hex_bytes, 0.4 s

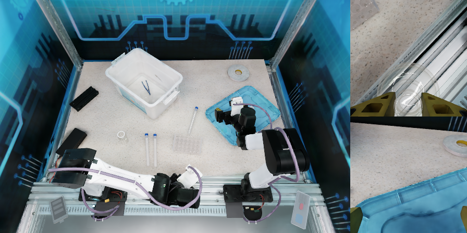R 255 866 550, -20 38 90, 97 -3 23, 93. L 44 862 188, 40 83 40, 69 2 -72, 22. Camera 953, 0 87 50, 100 0 0

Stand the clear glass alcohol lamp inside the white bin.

8008008008008008000008128047F67FA7F57FBF25
